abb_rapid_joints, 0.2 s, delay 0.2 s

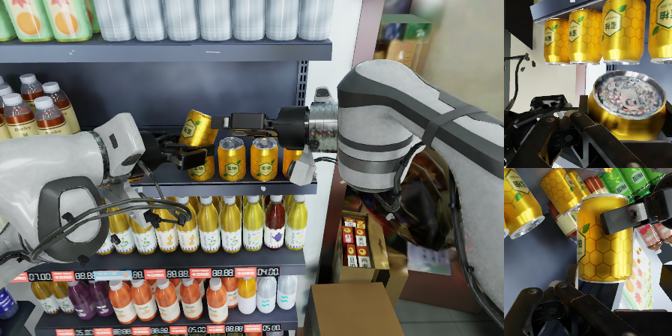R joints 33 -20 -3 -116 84 126 -58, 420 163 189, 8 99 -13, -81 14 57, 81. L joints -30 -65 20 -152 -13 159 30, 422 213 143, 82 -50 -29, 51 86 -3, 67. Camera -108 2 474, 81 16 -57, 19 -98 0
T_ROB_R: MoveAbsJ [33.4,-19.9,-2.7,-115.7,84.0,126.1,-58.1], vmax, fine, tool0;
T_ROB_R: g_MoveTo 81.1;
T_ROB_L: MoveAbsJ [-29.6,-65.1,20.4,-152.1,-13.2,158.6,29.8], vmax, fine, tool0;
T_ROB_L: g_MoveTo 66.9;

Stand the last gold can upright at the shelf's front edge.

T_ROB_R: MoveAbsJ [32.8,-20.8,-3.3,-117.0,83.1,125.3,-57.6], vmax, fine, tool0;
T_ROB_R: g_MoveTo 82.0;
T_ROB_L: MoveAbsJ [-29.4,-65.5,20.2,-152.3,-13.3,158.5,29.6], vmax, fine, tool0;
T_ROB_L: g_MoveTo 27.0;
